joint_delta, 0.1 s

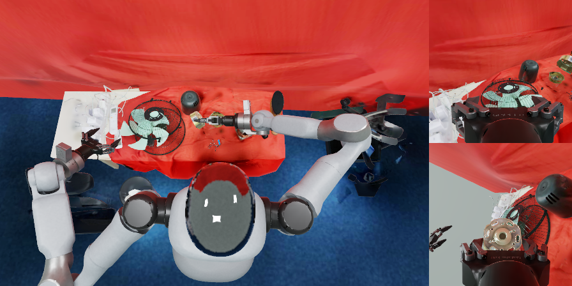R joints -158 -52 84 101 136 -8 -25, 416 102 197, 8 95 -29, 36 -30 -88, 77. L joints 142 -53 -112 -122 -53 34 51, 300 452 296, 75 -33 -57, -39 -92 1, 102. Camera -33 10 1287, 30 1 -95, 5 -100 0

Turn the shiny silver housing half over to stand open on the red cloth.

R465503511460523481406473
